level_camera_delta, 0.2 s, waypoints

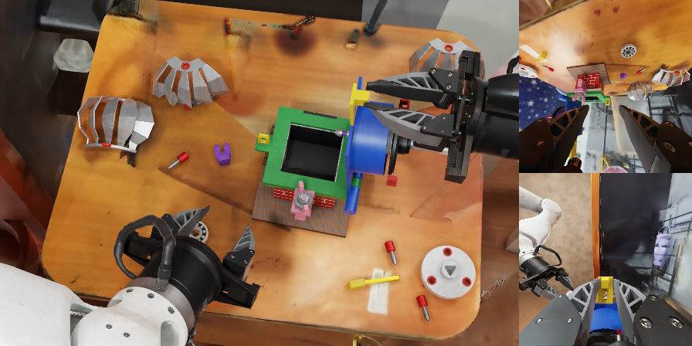R 126 677 367, -98 -3 20, 20 0 98, 23. L -40 772 266, 32 59 75, -92 0 40, 50. Camera 924, 0 92 39, 100 0 0

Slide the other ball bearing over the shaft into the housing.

R511500499500501500499 L493514498501497500501
